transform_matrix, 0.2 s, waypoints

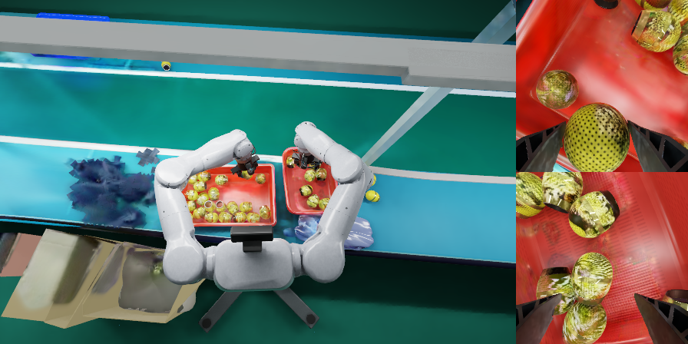R 431 -269 102, -23 -16 -96, 32 92 -23, 66. L 412 29 113, -17 -10 -98, -50 87 0, 54. Camera -14 -18 1310, 34 0 -94, -3 -100 -1
right matrix: -0.920 0.320 -0.227 0.431 0.360 0.918 -0.165 -0.269 0.156 -0.233 -0.960 0.102; gripper: 0.066
left matrix: -0.848 -0.501 -0.173 0.412 -0.491 0.865 -0.098 0.029 0.199 0.002 -0.980 0.113; gripper: 0.054

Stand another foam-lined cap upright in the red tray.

right matrix: -0.847 0.482 -0.223 0.420 0.520 0.838 -0.168 -0.281 0.106 -0.258 -0.960 0.072; gripper: 0.067
left matrix: -0.801 -0.575 -0.167 0.412 -0.562 0.818 -0.122 0.027 0.207 -0.004 -0.978 0.079; gripper: 0.025
